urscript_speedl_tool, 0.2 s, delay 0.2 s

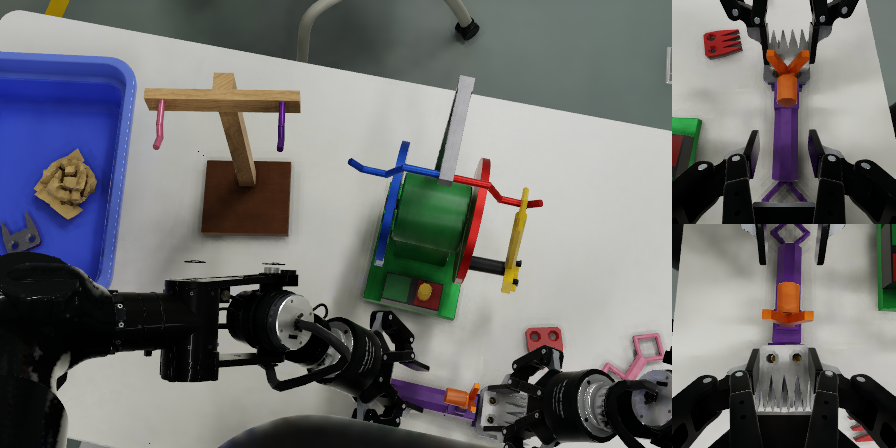R 195 978 132, -49 87 9, 19 1 98, 46. L 97 972 158, 64 76 -13, -20 0 -98, 48. Camera 1034, 0 93 36, 100 0 0

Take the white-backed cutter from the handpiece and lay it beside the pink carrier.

speedl(in_tool([-0.060, 0.010, -0.088, -0.30, -0.03, 0.56]), a=5) # right
rq_move(253) # right
speedl(in_tool([0.000, 0.000, 0.000, 0.00, 0.00, 0.00]), a=5) # left
rq_move(114) # left
